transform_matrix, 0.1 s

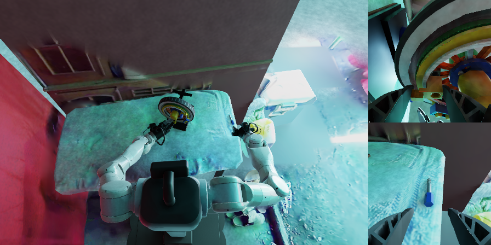R 515 -424 52, 81 17 -57, 20 -98 0, 51. L 549 -9 95, 63 -78 2, 1 4 100, 39. Camera -169 -33 1320, 50 -3 -86, -5 -100 0
right matrix: 0.554 0.202 0.808 0.515 0.112 -0.979 0.168 -0.424 0.825 -0.002 -0.565 0.052; gripper: 0.051
left matrix: 0.778 0.011 0.628 0.549 0.628 0.038 -0.778 -0.009 -0.032 0.999 0.022 0.095; gripper: 0.039

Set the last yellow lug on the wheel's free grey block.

right matrix: 0.554 0.202 0.808 0.515 0.112 -0.979 0.168 -0.424 0.825 -0.003 -0.565 0.052
left matrix: 0.780 0.009 0.625 0.552 0.625 0.034 -0.780 -0.011 -0.028 0.999 0.021 0.095; gripper: 0.025
